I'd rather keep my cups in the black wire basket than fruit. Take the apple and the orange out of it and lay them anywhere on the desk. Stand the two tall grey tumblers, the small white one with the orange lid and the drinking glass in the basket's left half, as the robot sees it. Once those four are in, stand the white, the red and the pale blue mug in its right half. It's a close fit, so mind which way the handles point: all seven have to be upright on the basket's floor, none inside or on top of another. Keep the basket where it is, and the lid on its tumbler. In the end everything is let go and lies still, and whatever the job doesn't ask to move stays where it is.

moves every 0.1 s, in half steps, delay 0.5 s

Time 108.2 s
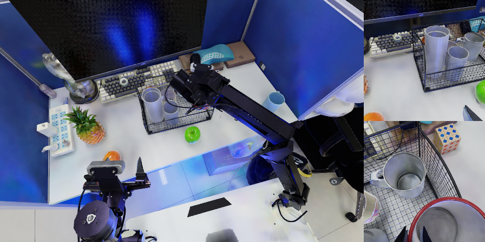C563 R517642357511572568599500484010 L459626283498531595600499503087

R494504499
R496506499
R498506500
R498506500
hold
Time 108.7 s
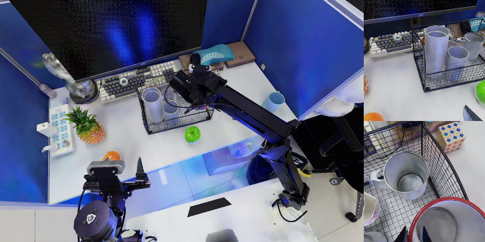C563 R516644358511573568599499485010 L459626283498531595600499503087

hold
hold
hold
hold
R500516510
R497532520
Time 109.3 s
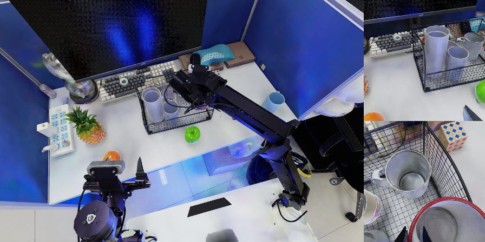C563 R516645358510573567599500486010 L459626283498531595600499503087

R495546521498500500492
R493552521
R494556515
R492554508500502502492
R495530505
R497522505
R499526504
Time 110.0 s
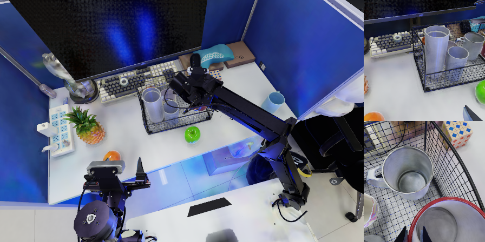C563 R515650361510574567599499486010 L459626283498531595600499503087

R501526502
R501518502
R501510502
R503504503501502504492
R501500502
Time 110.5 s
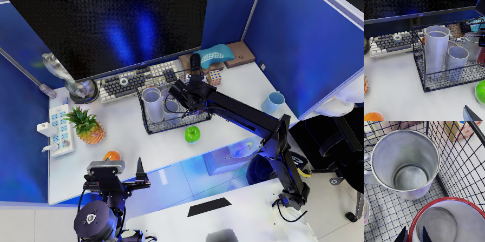C563 R515663362511575566599497486010 L459626283498531595600499503087

R502496500
R502498500
R504500501
R502498500
hold
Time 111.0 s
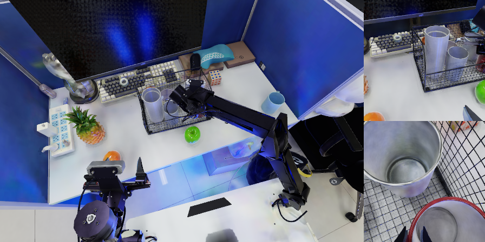C563 R515670362512575565599497486010 L459626283498531595600499503087

hold
hold
hold
hold
R500498500500500502514
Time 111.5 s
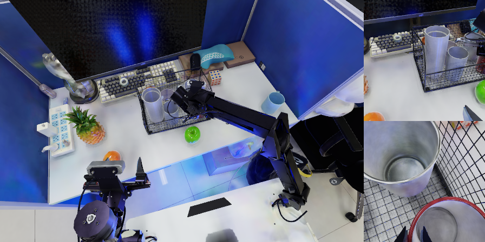C563 R516671362511575565599498486010 L459626283498531595600499503087

R500498500500500500511
R500498500500500500508
hold
hold
hold
R500480498
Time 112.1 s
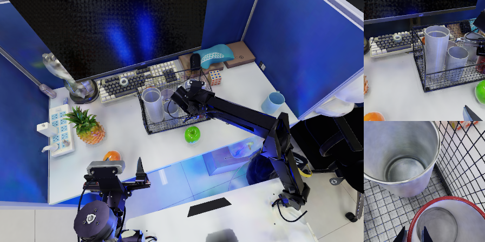C563 R516671362511575565599498485015 L459626283498531595600499503087

R501462496
R501450488
R501448480
R498468483
R500488490
R503502497
R502504499
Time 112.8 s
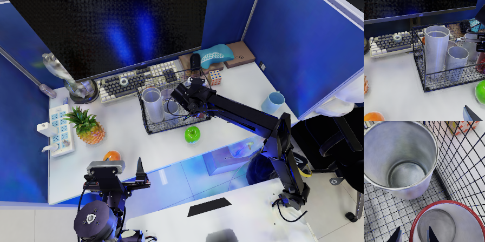C563 R516666363511575566599499485020 L459626283498531595600499503087

hold
hold
hold
R520484484500494498500
R541466469500488498500
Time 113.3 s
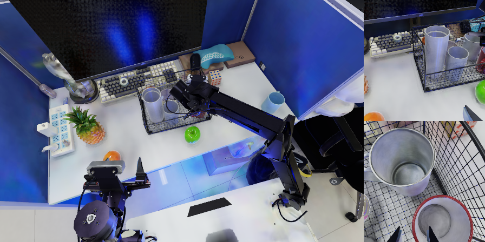C563 R516661360511575565599499485020 L459626283498531595600499503087

R559442459501480502500
R566434456503474505500
R582458469501470502500
R594482486501468502500
R602504502500468502500
R600510510501466502500
R598516514501464502505
R598518514502464500505
